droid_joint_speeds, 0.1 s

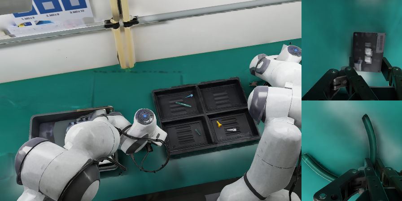R joints -16 38 -18 -106 18 141 -87, 531 -677 16, -1 0 -100, -66 75 0, 12. L joints -25 21 -17 -137 14 156 31, 358 -16 21, -1 -1 -100, 100 7 -1, 47. Camera 2 30 1260, 42 -8 -90, -18 -98 0

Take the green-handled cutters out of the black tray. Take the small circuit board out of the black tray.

[0.01, -0.04, -0.02, -0.01, 0.01, -0.02, 0.01, 0.64, 0.04, -0.04, -0.04, 0.00, -0.06, -0.05, 0.05, 0.23]
